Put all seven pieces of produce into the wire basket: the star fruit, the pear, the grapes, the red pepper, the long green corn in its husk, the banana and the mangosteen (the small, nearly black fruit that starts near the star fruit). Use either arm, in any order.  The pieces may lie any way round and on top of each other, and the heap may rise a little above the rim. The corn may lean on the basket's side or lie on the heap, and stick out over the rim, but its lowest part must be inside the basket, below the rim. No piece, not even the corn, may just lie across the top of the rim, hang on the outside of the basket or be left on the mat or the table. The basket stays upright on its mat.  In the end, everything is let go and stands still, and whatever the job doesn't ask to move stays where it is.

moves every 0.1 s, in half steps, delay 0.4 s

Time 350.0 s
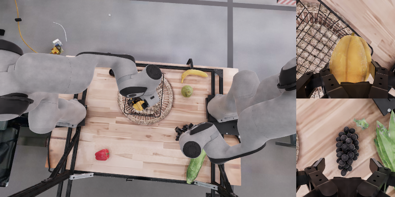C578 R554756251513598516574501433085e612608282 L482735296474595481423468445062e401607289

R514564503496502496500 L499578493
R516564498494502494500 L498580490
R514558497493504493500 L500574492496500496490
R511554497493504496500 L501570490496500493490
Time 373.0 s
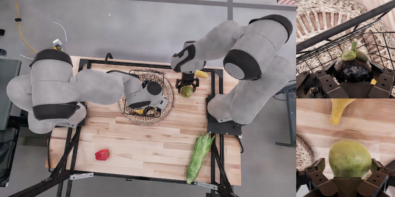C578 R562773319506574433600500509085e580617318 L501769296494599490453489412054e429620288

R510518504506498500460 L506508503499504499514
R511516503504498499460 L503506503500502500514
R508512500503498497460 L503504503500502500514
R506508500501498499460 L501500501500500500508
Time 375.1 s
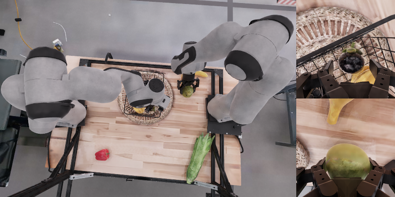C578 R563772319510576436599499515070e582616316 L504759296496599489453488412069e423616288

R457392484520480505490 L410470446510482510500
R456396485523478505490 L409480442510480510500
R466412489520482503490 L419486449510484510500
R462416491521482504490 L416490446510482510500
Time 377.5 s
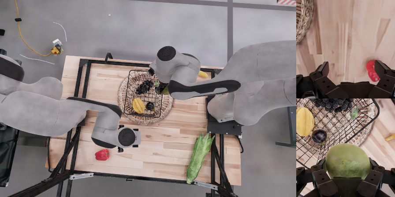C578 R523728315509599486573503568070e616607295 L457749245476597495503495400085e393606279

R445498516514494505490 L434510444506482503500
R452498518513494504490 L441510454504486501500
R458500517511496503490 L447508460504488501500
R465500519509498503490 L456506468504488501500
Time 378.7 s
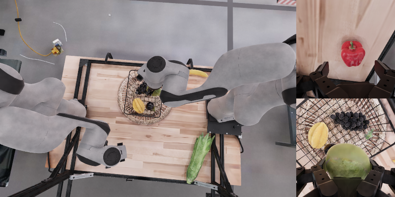C578 R507731313501600496564502577070e605607296 L438752224469595492518497402085e390606275

R482494519507500501490 L486502500504496499500
R485492519506502500490 L486502500
R490490518 L487502502
R492488520 L487502502
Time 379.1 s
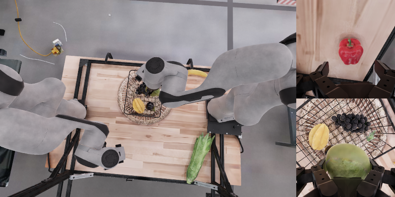C578 R505732313501600497563502578070e604607296 L436752223469595492519498402085e390606274

R492486520 L487502502
R495486520 L487502502
R496486518 L490502502
R499490516 L493502504
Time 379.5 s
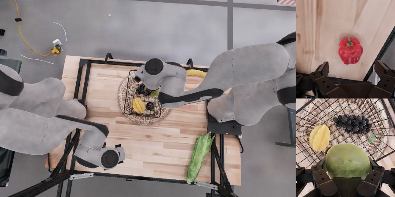C578 R504733313500600497562502578070e602607296 L436752223469595492519498402085e390606274

R503494511 L499500504
R506498506 L501498504
R507500501 L503496503
R507500499 L503496503
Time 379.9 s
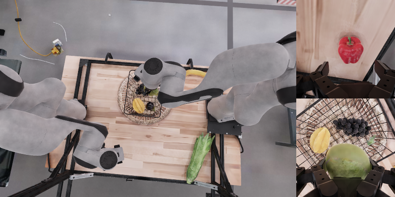C578 R503732315499600499562501578070e602607297 L435753222469595493521499402085e389606274

R504498499 L503496503
L501498504
hold
hold
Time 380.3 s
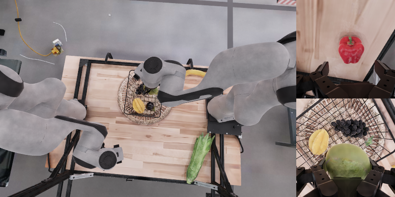C578 R503732316500600500564500577070e602607297 L434753222470595493521499402085e389606274

hold
hold
hold
R501530499 L494520497500504500500
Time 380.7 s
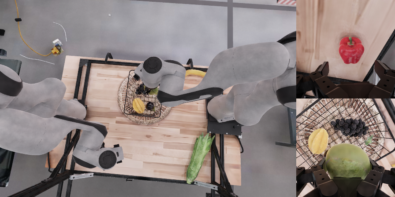C578 R503732316501600500564500577070e602607297 L435752223470595493521499402085e389606274

R501560496500498503490 L491542494500508500500
R501588493 L489562492501512501500
R500582494 L490558490500512503500
R499590493 L489566489500510503500
R496594493 L489572489500508503500
R494602492 L487580485499508501500
R494584492 L489566486499506504500
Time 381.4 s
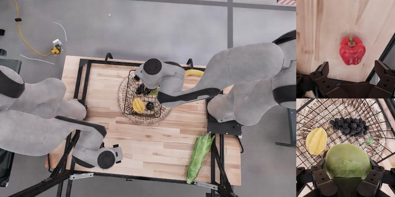C578 R504737316501600499564500577070e599608297 L433756223471595494520500402085e391606273

R496588493 L486568486499506504500
R494592494 L484566485
R493598496 L486568480
R494586494 L486560480
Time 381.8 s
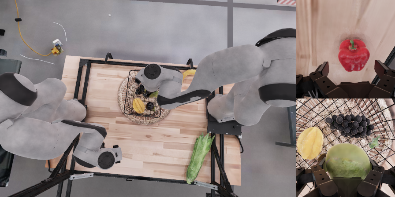C578 R504749315502600500563499577070e590610299 L431763223471596495517500401085e399608269

R494572494 L488552480
R491546494 L494538480496500504500
R489524494500500506490 L498526479494500503500
R486512497501500507490 L503518477494500503500
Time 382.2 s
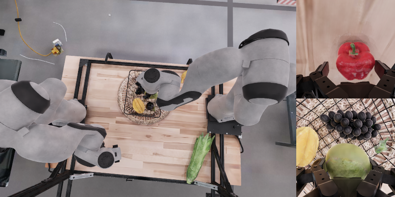C578 R504760315502600500563499577070e581613300 L429771223471596497516501401085e406611265

R486506497501500507490 L503514477494500503500
R489506497501500507515 L501512479494500503460
R490506496500500506515 L501512479494500503460
R493508496501500504515 L501512484497500503460
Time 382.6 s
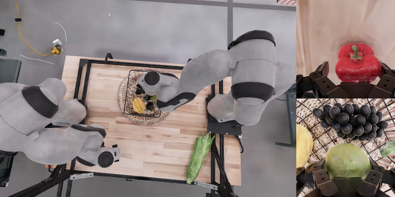C578 R505767315502600500563499578070e575616301 L428775223471596497515502401085e410613262

R497508494500500503509 L501510490497500503460
R501506496 L501508496499500501460
R503504497 L503504500499500501460
L503504500499500501460
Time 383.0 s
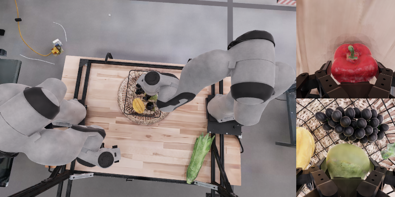C578 R503767315500600500563500578080e574616301 L428775221470595496515500401068e411614262

L503504500500500500460
R504498501 L501504501
R504498501 L501504501
R503498500 L501504501
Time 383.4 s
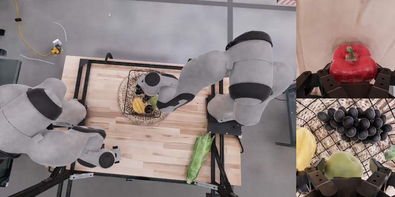C578 R503768314499600500563500578085e573617301 L428776221470595495515500401057e412615261

R503498500 L501504501
R503464500 L501472501
R503432500 L501440501
R513388507500502500500 L509396514
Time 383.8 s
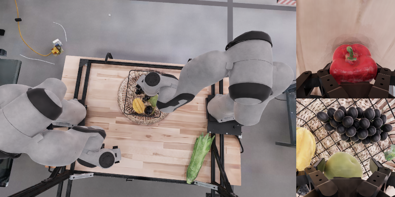C578 R503768314499600500563501578085e573617301 L428776221470595495515499401057e412615261

R526354511 L514356531
R547354524501518496500 L526338556501502496490
R547390521501518496500 L519370558503502494490
R561412529503528494500 L519380580506504491490
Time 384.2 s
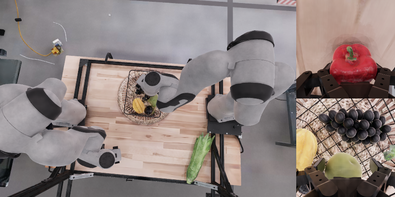C578 R502765314498600500563501577085e576616301 L428775220469595494515499401057e410614263

R570438535504534493500 L514400592507506490490
R574452544504540490500 L515408602508508491490
R560464539506530491500 L508432583508506491490
R561468543506532491500 L507440582507506493490
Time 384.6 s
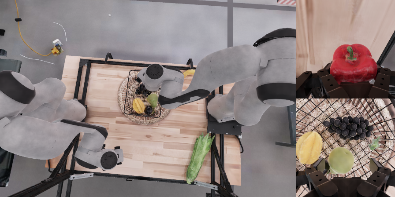C578 R504748317498600500569502573085e591610299 L433758221469595492516497401058e395607271

R566470545506538491500 L505446581507506493490
R573474552506546489500 L509448588507508493490
R577474556506550489500 L514448592507506493490
R578478557506552489500 L515448593507506490490
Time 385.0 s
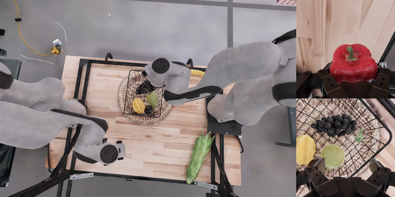C578 R511742321500600500580500559085e601607298 L438747230472596493513497401058e382605278

R578480554506552489500 L514450595507506490490
R577486553506554489500 L512454593507508490490
R577490553506554489500 L512458593506508491490
R576494551504554487500 L512462593507508493490
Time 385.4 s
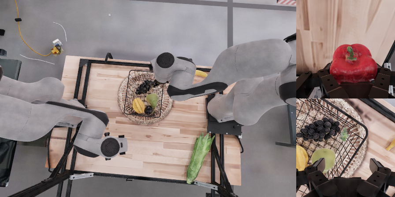C578 R519741326503600501592497540085e606607298 L443742238474597494510497401057e376605281

R576496551504552487500 L511464595507506493490
R576500551503552489500 L511468592507506493490
R576502551503552489500 L511468592507506493490
R576506551501554487500 L511470589506508491490
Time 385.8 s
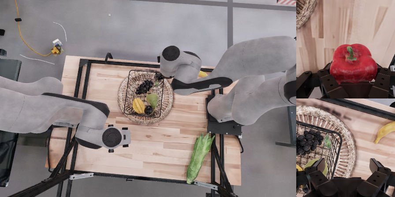C578 R528740333507600500599493513085e610607297 L449737248479598495507497400057e371606283

R576508551501554487500 L511472589506508491490
R576512551501552487500 L512474588506508491490
R574518550498552487500 L517476586506506491490
R574524550498548487500 L521478585506506491490
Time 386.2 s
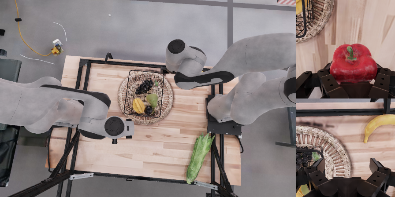C578 R536742339510599497598490486085e612607298 L454735258482598496504497400057e369606284

R571532550498546487500 L525478583506506491490
R563536547497540489500 L529480587504508490490
R554538545498534490500 L532484593504508490490
R549540542499532493500 L536488597504508490490
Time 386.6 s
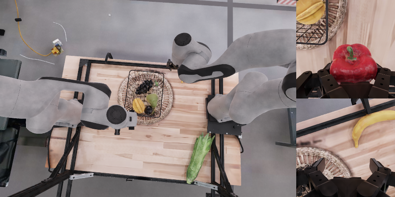C578 R546745346512599493591486460085e612607299 L458733269485599497501497400057e368606284

R534530534500522494500 L526492576504506493490
R521520524500514494500 L528496575506506494490
R510510515500506497500 L531498577506506494490
R503502511 L536498586506508494490
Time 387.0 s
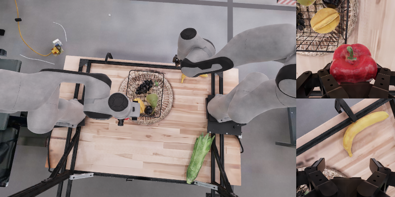C578 R554750351514598488580482443085e610607301 L464731281491600497497497400057e368606285

R500500511 L528498572504506496490
R500498511 L528498575504506496490
R500500511 L528500569504506496490
R500500511 L526498568506504497490
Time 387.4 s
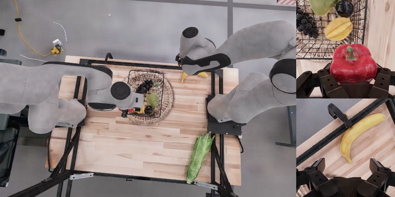C578 R558753353515598487576480438085e608607304 L470731291495600498494497400057e372606285

R499500507 L522498563504504499490
R499500504 L518498554
L515498545
L510496538504504499490
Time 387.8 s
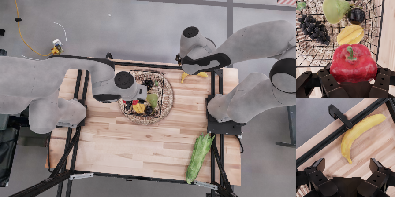C578 R558753354514598487575480437085e607607304 L475731301498600498492498400057e377605287

L507496532
L503494528
L502494527
L500494525
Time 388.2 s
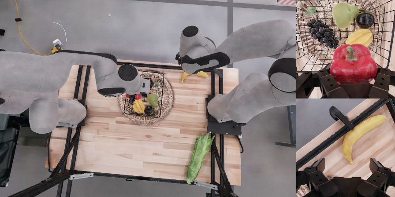C578 R558753355515598487575480437085e607607304 L479732308499600498491498400057e382605288

L500494525
L499492521
L496492516
L494492511
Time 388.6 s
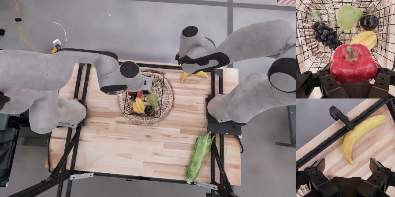C578 R558753355515598487575480437085e607607304 L481733311500600498490498401057e385605289

L492490509
L490490507
L490490507
L490490507
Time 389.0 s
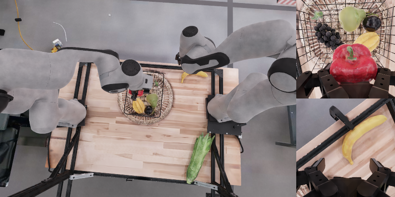C578 R558753355515598487575480437085e607607304 L482733313500600498489498401057e386605289

L492490503
L493490499
L493490496
L491494494
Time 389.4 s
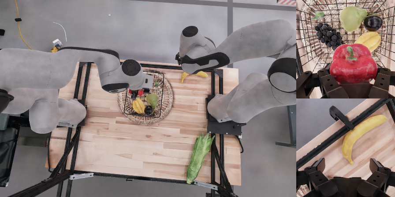C578 R558753355515598487575480437085e607607304 L482733314499600499489499401057e387605289

L490498493
L490500493
L493502493
L496502496
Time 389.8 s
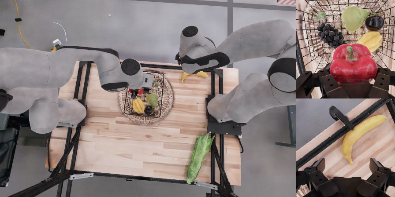C578 R558753355515598487575480437085e607607304 L482732315500600500488500401057e386605289

L499502496
hold
hold
hold
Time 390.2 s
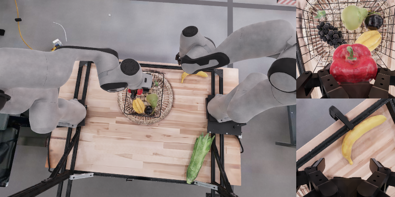C578 R558753355515598487575480437085e607607304 L481731314499600500489500401057e385605289

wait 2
R506526497504504504467 L501530501499492499490
R511552494510506510467 L501560501500482497490
R517576494514508514470 L503588503500474497490
R517572491511506511480 L506582503500478497490
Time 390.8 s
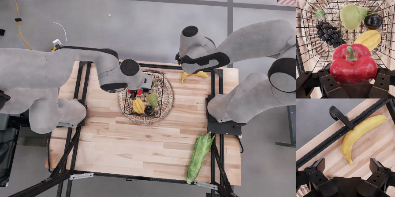C578 R558753355515598487575480437085e607607304 L481732314499600500489499401057e385605289

R518580490507506507489 L510592504499486499490
R513584493506506506500 L514596505499492499490
R508594497506506506500 L516606504499494499490
R507582499504504504500 L514590503
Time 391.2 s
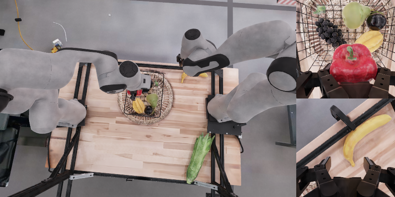C578 R559757354511599490575485436058e605608305 L479737314500600500497500400057e387605289

R506582497 L514592503
R503580497 L516592501
R501566499 L517576503
R501552504 L514560503
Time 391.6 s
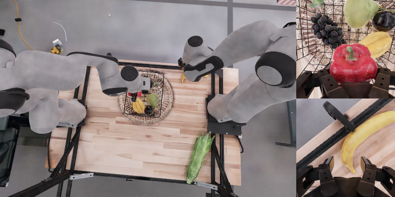C578 R561766353508599492574489434052e598609310 L479748314499600500501500400057e397607291

R500536508 L514542503
R497524511 L514528503
R497516511 L514522503
R496514510 L514518503
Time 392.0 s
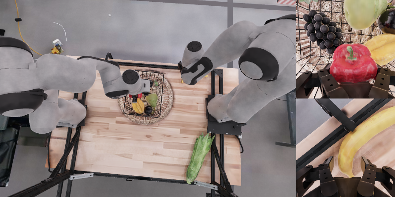C578 R562775351508599492575489434052e589613316 L479758314500600500503500400057e407609291

R499512507503502500460 L514518503497502497515
R500510503501500499460 L513516504499502499515
R501506501501500499460 L510512504500502497515
R500504500500500500461 L507508504501500499509
